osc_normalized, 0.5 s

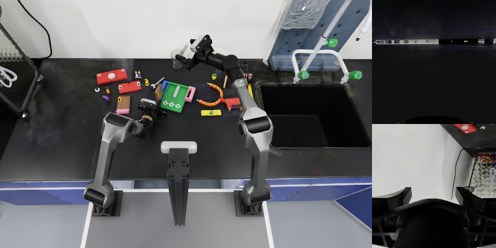R 547 -32 366, 62 75 -21, -78 60 -18, 81. L 514 114 40, 93 -30 -20, 30 95 1, 12. Camera -199 -12 1038, 50 -2 -87, -1 -100 2

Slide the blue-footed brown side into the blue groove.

[0.000, 0.000, 0.000, 0.000, 0.000, 0.000, -0.90, 0.007, -0.003, -0.003, 0.000, 0.000, 0.000, 1.00]
